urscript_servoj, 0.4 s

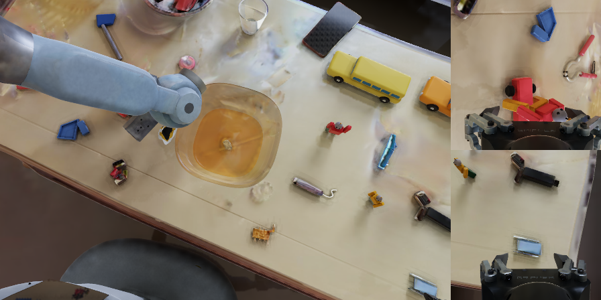R joints -78 -34 -30 97 108 2 -23, 221 -638 81, 26 0 -96, 2 -100 0, 76. L joints 143 87 -73 -82 18 -29 75, 506 151 43, 25 57 -78, 32 71 63, 103. Camera 205 -155 869, 26 4 -96, 24 -97 2
servoj([-1.3583, -0.5998, -0.5211, 1.6844, 1.8846, 0.0428, -0.4021]) # right
rq_move(69) # right
servoj([2.4936, 1.5247, -1.2678, -1.4237, 0.3123, -0.5015, 1.3016]) # left
rq_move(0) # left

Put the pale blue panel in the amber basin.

rq_move(68) # right
servoj([2.5027, 1.5131, -1.2693, -1.4209, 0.3281, -0.5001, 1.2955]) # left
rq_move(119) # left
